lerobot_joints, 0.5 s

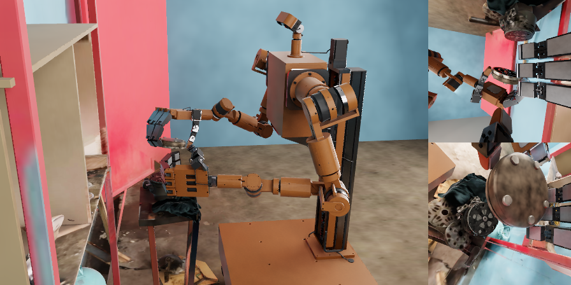R joints 110 -94 -108 -97 -125 -24 139, 490 -22 261, -6 29 -95, -98 16 11, 70, tips -125 -33 147, -190 -136 119, -163 -164 119, -118 -174 117. L joints -71 -85 -76 109 -137 2 -139, 459 149 283, -30 -92 26, 59 -39 -71, 46, tips -135 60 128, -141 113 128, -116 139 127, -92 164 115. Camera 509 1779 923, -9 -93 -34, -100 10 0
{"right_j1.pos": 110.4, "right_j2.pos": -94.5, "right_j3.pos": -107.9, "right_j4.pos": -97.4, "right_j5.pos": -125.1, "right_j6.pos": -23.6, "right_j7.pos": 139.2, "right_grip.pos": 62, "right_thumb_x.pos": -125.3, "right_thumb_y.pos": -33.1, "right_thumb_z.pos": 146.6, "right_index_x.pos": -190.2, "right_index_y.pos": -136.3, "right_index_z.pos": 119.4, "right_middle_x.pos": -163.2, "right_middle_y.pos": -163.8, "right_middle_z.pos": 118.6, "right_ring_x.pos": -117.6, "right_ring_y.pos": -173.9, "right_ring_z.pos": 116.6, "left_j1.pos": -70.5, "left_j2.pos": -85.3, "left_j3.pos": -76.1, "left_j4.pos": 109.3, "left_j5.pos": -137.0, "left_j6.pos": 1.9, "left_j7.pos": -139.3, "left_grip.pos": 38, "left_thumb_x.pos": -135.4, "left_thumb_y.pos": 60.2, "left_thumb_z.pos": 127.8, "left_index_x.pos": -141.4, "left_index_y.pos": 113.5, "left_index_z.pos": 127.6, "left_middle_x.pos": -115.8, "left_middle_y.pos": 139.0, "left_middle_z.pos": 126.8, "left_ring_x.pos": -91.5, "left_ring_y.pos": 163.7, "left_ring_z.pos": 115.4}

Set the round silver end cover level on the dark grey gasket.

{"right_j1.pos": 117.4, "right_j2.pos": -90.0, "right_j3.pos": -110.1, "right_j4.pos": -84.0, "right_j5.pos": -124.9, "right_j6.pos": -27.2, "right_j7.pos": 140.0, "right_grip.pos": 60, "right_thumb_x.pos": -125.5, "right_thumb_y.pos": -33.8, "right_thumb_z.pos": 146.2, "right_index_x.pos": -190.1, "right_index_y.pos": -136.3, "right_index_z.pos": 119.4, "right_middle_x.pos": -163.2, "right_middle_y.pos": -163.8, "right_middle_z.pos": 118.9, "right_ring_x.pos": -117.9, "right_ring_y.pos": -174.2, "right_ring_z.pos": 116.5, "left_j1.pos": -64.1, "left_j2.pos": -87.2, "left_j3.pos": -86.1, "left_j4.pos": 115.7, "left_j5.pos": -124.7, "left_j6.pos": -3.1, "left_j7.pos": -126.5, "left_grip.pos": 38, "left_thumb_x.pos": -135.6, "left_thumb_y.pos": 60.2, "left_thumb_z.pos": 127.7, "left_index_x.pos": -141.1, "left_index_y.pos": 113.2, "left_index_z.pos": 127.5, "left_middle_x.pos": -115.2, "left_middle_y.pos": 138.3, "left_middle_z.pos": 126.3, "left_ring_x.pos": -90.9, "left_ring_y.pos": 162.9, "left_ring_z.pos": 115.0}
